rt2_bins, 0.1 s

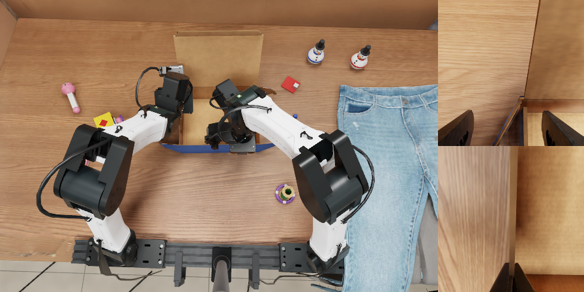R 295 -43 63, -2 0 -100, 100 4 -2, 2. L 450 144 70, 71 4 -71, 4 -100 -1, 48. Camera -8 6 910, 33 1 -94, 3 -100 0

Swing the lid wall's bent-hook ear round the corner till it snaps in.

0 128 128 128 128 128 128 255 127 127 128 128 128 128 147
